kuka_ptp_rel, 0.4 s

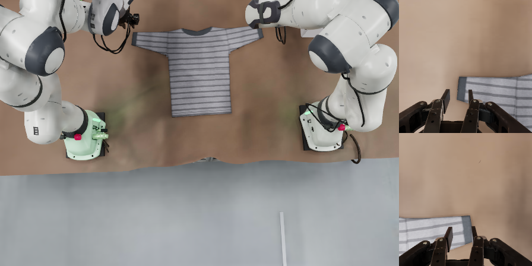R joints 88 22 -54 -141 38 158 -1, 450 -284 80, 16 3 -99, 6 -100 -2, 37. L joints -87 10 56 -149 -15 162 -17, 433 311 103, 17 -4 -99, -1 -100 4, 36. Camera -287 13 1303, 18 0 -98, -4 -100 -1

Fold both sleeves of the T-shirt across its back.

R: PTP_REL {A1 -6.32, A2 1.40, A3 6.77, A4 0.08, A5 4.57, A6 2.91, A7 -6.08}
R: GRIP(36.3)
L: PTP_REL {A1 11.61, A2 3.91, A3 -13.03, A4 1.47, A5 -6.77, A6 4.09, A7 7.99}
L: GRIP(35.6)
